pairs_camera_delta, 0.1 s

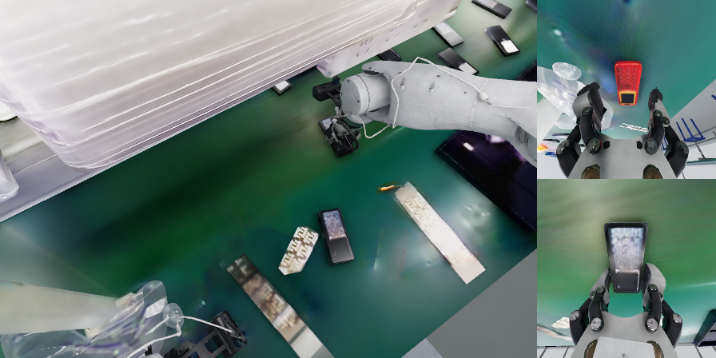R 193 -114 858, -7 25 97, 93 -35 15, 54. L -140 373 593, 0 40 92, 64 71 -31, 77. Camera 753, 0 -40 -92

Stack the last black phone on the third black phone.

R: position x=+0 y=-9 z=-21 rotation rx=-0.1 ry=-0.1 rz=-0.2 grip=-41 | L: position x=+0 y=+0 z=+0 grip=+1
